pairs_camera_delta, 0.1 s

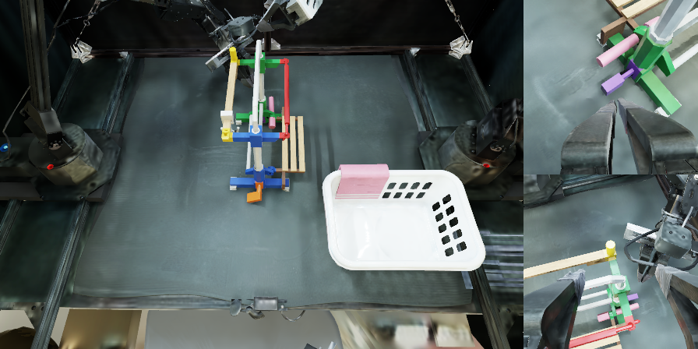R 8 -296 580, -76 13 64, 26 -84 47, 59. L -30 -243 836, 58 75 30, -57 65 -51, 0. Camera 674, -2 -50 -87

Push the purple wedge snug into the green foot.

R: position x=+0 y=+0 z=+0 rotation rx=-0.1 ry=+0.0 rz=+0.1 grip=+1 | L: position x=+11 y=+3 z=+22 rotation rx=+5.4 ry=-3.7 rz=+0.8
